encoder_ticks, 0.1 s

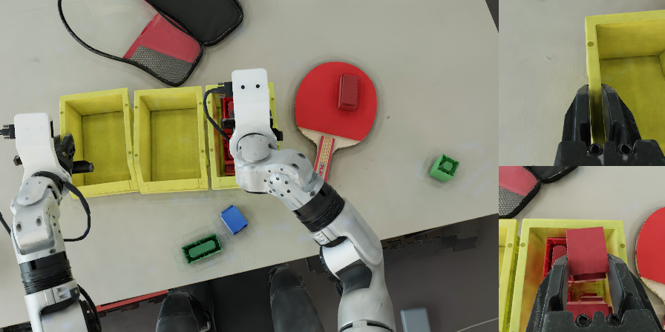R joints -58 -26 26 17 83 46 -63, 432 -116 113, 76 -14 -64, -17 -99 1, 32. L joints -53 27 0 39 -13 47 -15, 468 200 72, 79 -11 -60, -14 -99 0, 11. Camera 145 -45 838, 26 -6 -96, -23 -97 0
1390,1756,2349,2242,2996,2567,1329,32,1441,2351,2049,2493,1895,2585,1877,11

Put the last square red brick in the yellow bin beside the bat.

1390,1757,2347,2242,2996,2566,1328,0,1441,2351,2049,2493,1895,2585,1877,0
